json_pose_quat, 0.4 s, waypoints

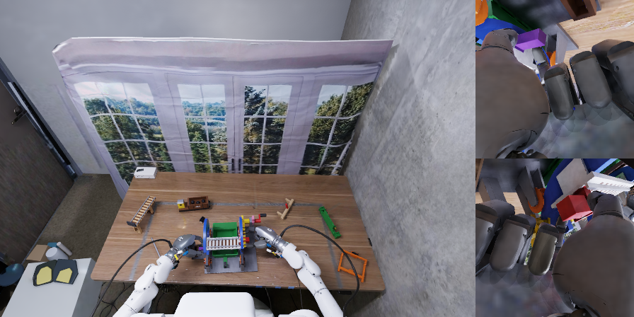R 462 -79 115, -6 70 -71, -100 -5 3, 33, tips -73 -140 227, -71 -182 228, -35 -148 128, -15 -150 123, 1 -156 117. L 438 143 75, 5 -51 -86, 99 13 -2, 24, tips -57 153 219, -55 185 219, -27 155 120, -5 155 118, 13 161 109. Camera -129 -55 1312, 70 1 -71, 1 -100 -1
{"right": {"position": [0.462, -0.079, 0.115], "rotation": [0.252, -0.668, 0.641, 0.283], "gripper": 0.033, "thumb": [-0.073, -0.140, 0.227], "index": [-0.071, -0.182, 0.228], "middle": [-0.035, -0.148, 0.128], "ring": [-0.015, -0.150, 0.123], "little": [0.001, -0.156, 0.117]}, "left": {"position": [0.438, 0.143, 0.075], "rotation": [0.193, 0.636, 0.725, -0.180], "gripper": 0.024, "thumb": [-0.057, 0.153, 0.219], "index": [-0.055, 0.185, 0.219], "middle": [-0.027, 0.155, 0.120], "ring": [-0.005, 0.155, 0.118], "little": [0.013, 0.161, 0.109]}}

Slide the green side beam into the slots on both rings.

{"right": {"position": [0.479, -0.138, 0.136], "rotation": [0.239, -0.635, 0.687, 0.260], "gripper": 0.034, "thumb": [-0.073, -0.141, 0.227], "index": [-0.071, -0.181, 0.228]}, "left": {"position": [0.448, 0.162, 0.115], "rotation": [0.214, 0.636, 0.715, -0.194], "gripper": 0.030, "thumb": [-0.056, 0.154, 0.219], "index": [-0.055, 0.184, 0.219]}}
